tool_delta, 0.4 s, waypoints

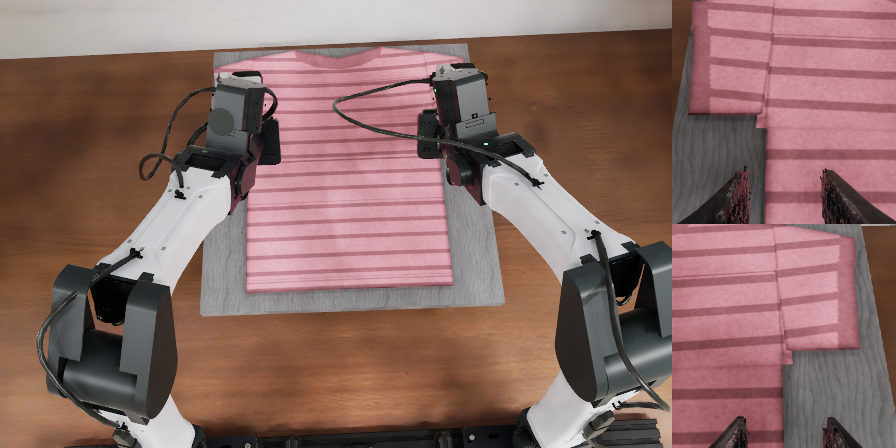R 159 764 467, -2 73 69, 100 -1 3, 34. L -142 765 458, -3 72 69, 100 0 4, 33. Camera 911, -1 93 36, 100 1 0

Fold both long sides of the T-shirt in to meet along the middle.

R471493508501500501501 L473496509499500501501
